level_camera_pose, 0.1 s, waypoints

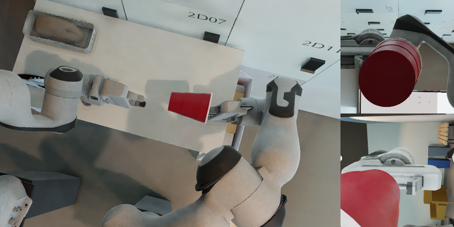R 105 1171 194, -99 -16 -1, -16 99 2, 5. L -87 1123 215, 97 1 -25, 1 -100 -1, 77. Camera 1346, 0 99 16, 100 0 0
R526793298401484499484599502005 L478781304597501475501400499077

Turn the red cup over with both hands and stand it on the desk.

R526793298401484499484599501004 L490783305598497480497400501078
